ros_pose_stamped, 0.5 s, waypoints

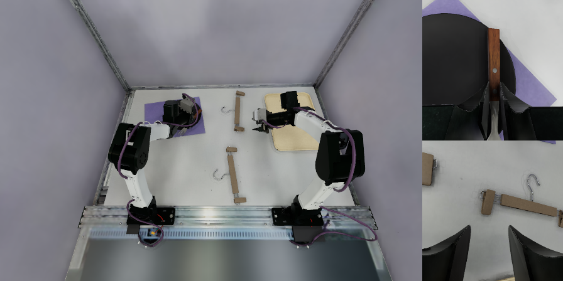R 395 -153 115, 21 83 -52, 91 3 41, 48. L 481 154 46, 72 -47 -51, -54 -84 0, 14. Camera -109 21 864, 49 3 -87, 1 -100 -3
right_pose: {position: {x: 0.3947, y: -0.1535, z: 0.1153}, orientation: {x: -0.531, y: -0.691, z: -0.449, w: 0.195}}
right_gripper: {position: 0.0483}
left_pose: {position: {x: 0.4814, y: 0.1535, z: 0.0462}, orientation: {x: 0.833, y: -0.245, z: 0.475, w: 0.141}}
left_gripper: {position: 0.0138}

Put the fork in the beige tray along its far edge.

right_pose: {position: {x: 0.3955, y: -0.1534, z: 0.1155}, orientation: {x: -0.529, y: -0.694, z: -0.447, w: 0.197}}
right_gripper: {position: 0.0481}
left_pose: {position: {x: 0.4616, y: 0.1134, z: 0.1262}, orientation: {x: 0.780, y: -0.350, z: 0.493, w: 0.159}}
left_gripper: {position: 0.0000}
